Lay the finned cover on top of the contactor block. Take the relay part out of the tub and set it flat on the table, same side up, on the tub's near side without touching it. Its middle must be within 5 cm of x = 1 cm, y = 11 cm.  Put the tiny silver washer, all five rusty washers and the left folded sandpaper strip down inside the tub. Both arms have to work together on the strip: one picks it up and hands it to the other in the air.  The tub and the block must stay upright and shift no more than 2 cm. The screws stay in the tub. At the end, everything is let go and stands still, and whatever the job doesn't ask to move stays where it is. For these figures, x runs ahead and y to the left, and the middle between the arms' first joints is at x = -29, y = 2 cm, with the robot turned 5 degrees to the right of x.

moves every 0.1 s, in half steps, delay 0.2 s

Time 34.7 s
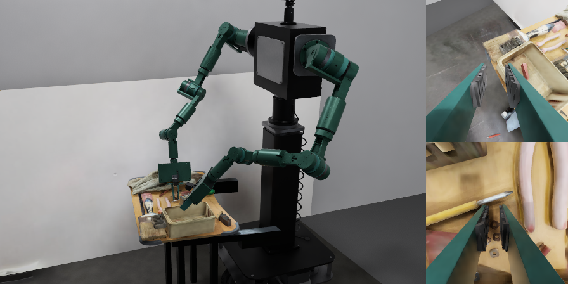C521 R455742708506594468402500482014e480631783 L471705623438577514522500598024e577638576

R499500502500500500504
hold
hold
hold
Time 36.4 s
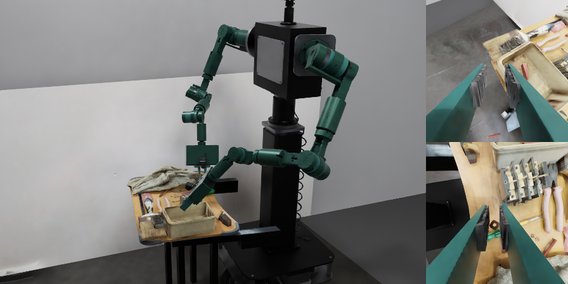C521 R488718700501592461402494483014e490643799 L471705623438577514522500598024e577638576

R527490393482504508500
R492494395477504511500
R462498396474504514500
R448512417476506512500
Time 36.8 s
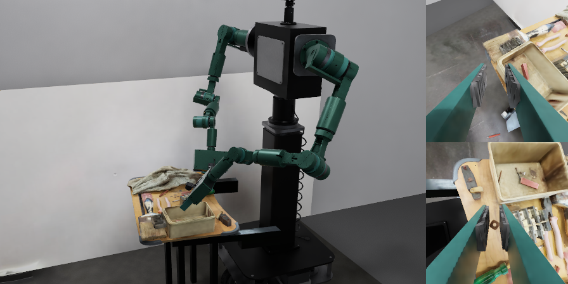C521 R494716678494586449402486488014e499642787 L471705623438577514522500598024e577638576

R451522431479506509500
R470546459490502505500
R491560479
R497550490
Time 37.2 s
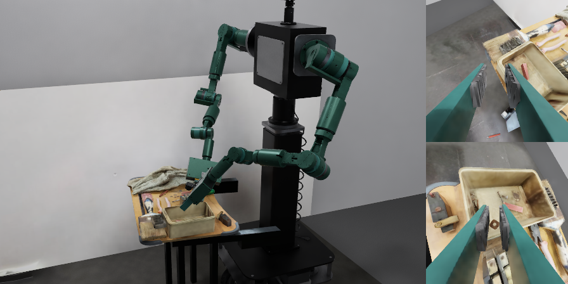C521 R484721662486576437403477494014e501637776 L471705623438577514522500598024e577638576

R497534490
R498514493
R503510499500506496500e514494486
R500500500500500500500
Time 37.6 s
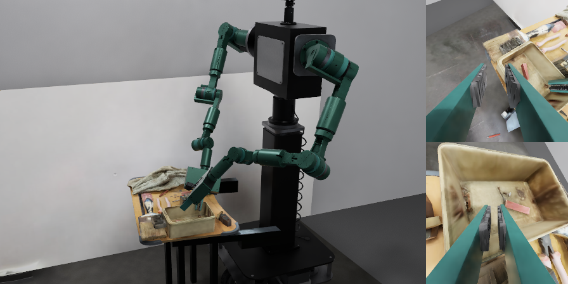C521 R483729660485575436404475493010e502630765 L471705623438577514522500598024e577638576

R500500500500500500500
hold
hold
hold
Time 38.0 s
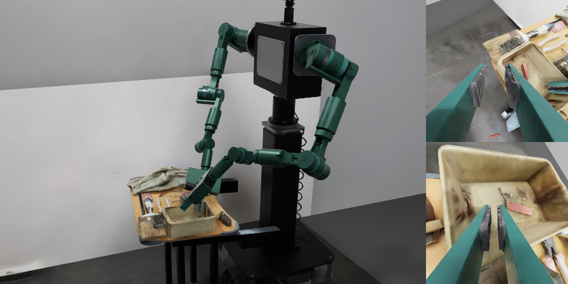C521 R483730659485575436403476494009e504629763 L471705623438577514522500598024e577638576

hold
R500482504501504498500
R504464508501508498500
R497428531503518499514e497570599
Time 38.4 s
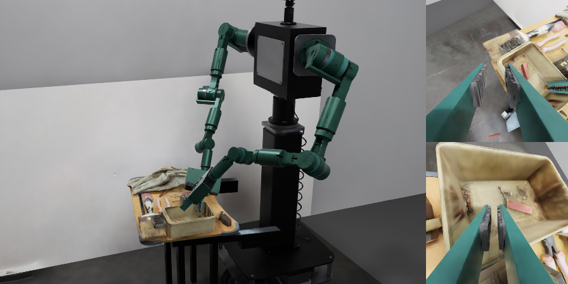C521 R484730660486576436403477495009e504630765 L471705623438577514522500598024e577638576

R487398553504530495511e516578613
R452424595509558488505e539568596
R423458614509576482500e549546563
R417492614510574480500
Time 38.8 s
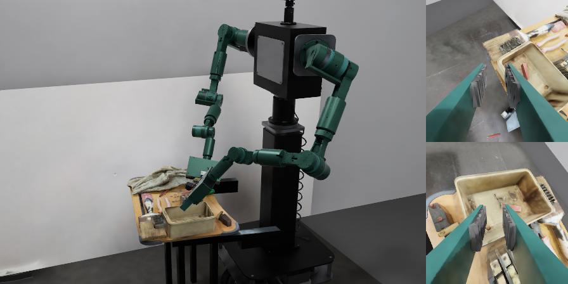C521 R483715665480577439402483511021e504639777 L471705623438577514522500598024e577638576

R420500607507570481500
R422504607507570481500
R422506605506570479500e497502503
R426526601507572477500e485494490
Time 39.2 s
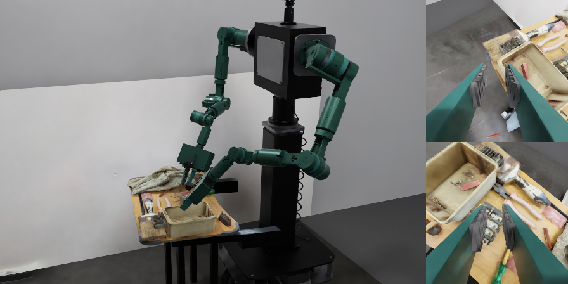C521 R465712688463584460421494561021e512645785 L471705623438577514522500598024e577638576

R427546599508574479500
R441568585508572479500
R454582566506568479500
R471576536504542489500e452472469
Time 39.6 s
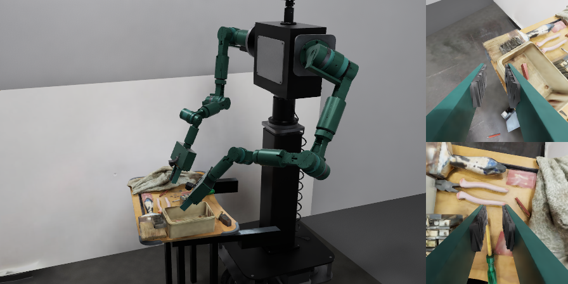C521 R450720710463592486464500593021e510644783 L471705623438577514522500598024e577638576

R486566514501516496500e454480485
R493552506
R497542503
R498522499
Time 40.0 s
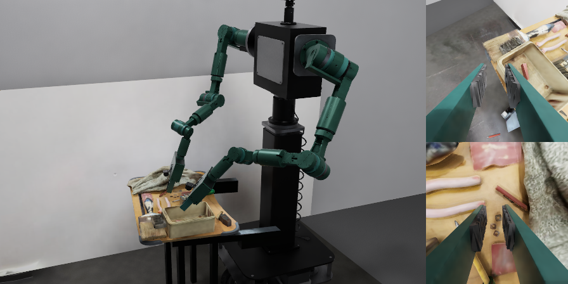C521 R446736717468595497490500599021e503639776 L471705623438577514522500598024e577638576

R498504499
hold
hold
hold
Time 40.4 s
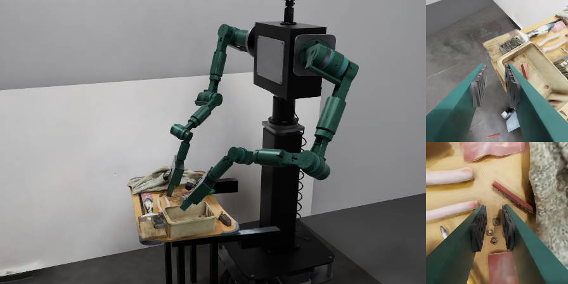C521 R445740717468595497490499599021e501637774 L471705623438577514522500598024e577638576

hold
R499506502
R498512506
R499510504
R499508502
R498504499
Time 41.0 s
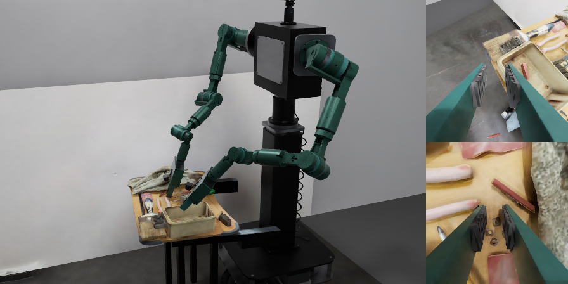C521 R445741718468595497490500599021e500637774 L471705623438577514522500598024e577638576

hold
hold
Re490498505
Re490498505
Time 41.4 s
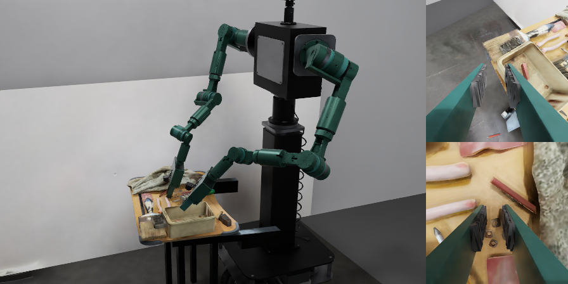C521 R445742718468595497490499599021e500636773 L471705623438577514522500598024e577638576

hold
hold
hold
R500500500500500500489
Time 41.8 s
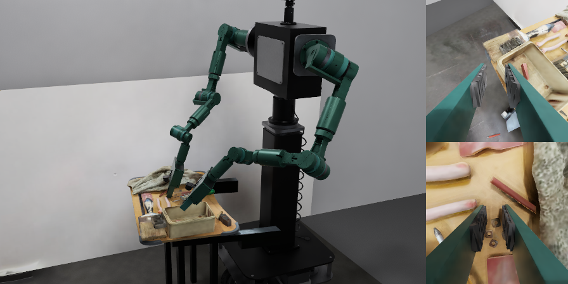C521 R445742718468595497490500600021e498636774 L471705623438577514522500598024e577638576

R500500500500500500489
R499500502500500500494
hold
hold
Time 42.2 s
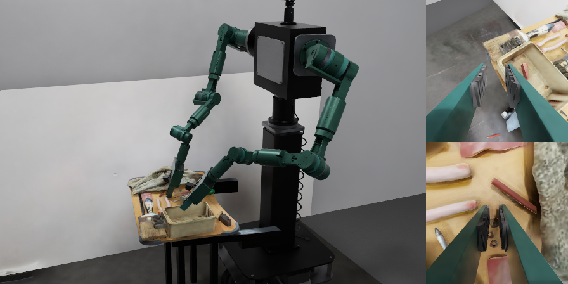C521 R445742717468595497490500600013e498636774 L471705623438577514522500598024e577638576

hold
R501500498500500500506
hold
hold
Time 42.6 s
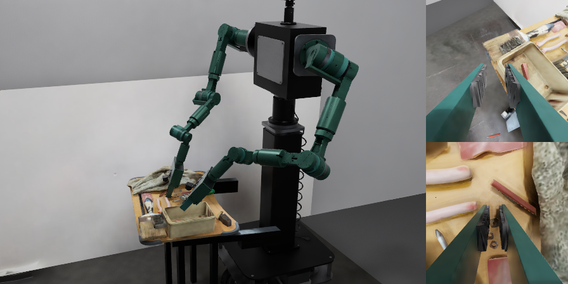C521 R445742718468595497490500600013e498636774 L471705623438577514522500598024e577638576

hold
R500482500
R500464500
R530444499499492502500
R560432495498482506500
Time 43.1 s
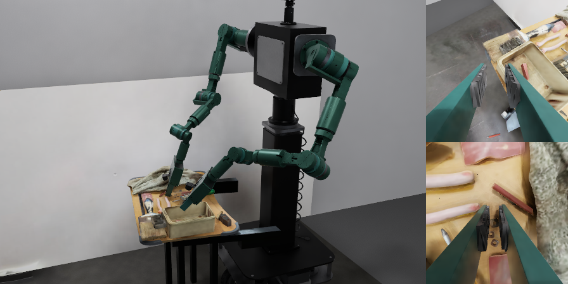C521 R444740717468595497491500600013e499637775 L471705623438577514522500598024e577638576

R595446493499474508500
R611458488499468508500e555534563
R619464485499464508500e545526557
R615464483497464509500
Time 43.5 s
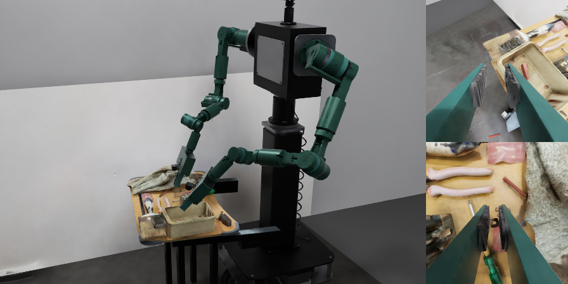C521 R458726715464593490476501597013e511646786 L471705623438577514522500598024e577638576

R605468460495456513500
R592474436496446516500
R571482411496438518500
R557486398495436519500
